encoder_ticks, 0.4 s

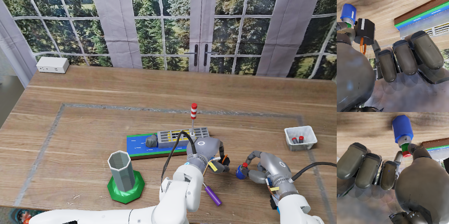R joints -89 -35 6 -124 -27 -16 7, 468 -280 69, 34 44 -83, -80 59 -1, 14, tips -53 -150 229, -52 -173 228, -27 -144 133, -6 -146 124, 10 -148 125. L joints 23 13 81 -117 47 74 -17, 450 -192 126, 8 -41 -91, 98 19 0, 34, tips -64 142 223, -63 187 224, -29 150 123, -9 152 120, 9 156 115. Camera 20 -27 878, 65 1 -76, 2 -100 0
1035,1655,2113,639,1739,1867,2129,14,-53,-150,229,-52,-173,228,-27,-144,133,-6,-146,124,10,-148,125,2308,2201,2965,716,2586,2890,1860,34,-64,142,223,-63,187,224,-29,150,123,-9,152,120,9,156,115

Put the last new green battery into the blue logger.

1036,1654,2111,639,1739,1867,2129,32,-53,-150,229,-52,-172,228,-27,-144,133,-6,-146,124,10,-148,125,2308,2201,2965,716,2586,2890,1860,0,-64,142,223,-63,187,224,-29,150,123,-9,152,120,9,156,115
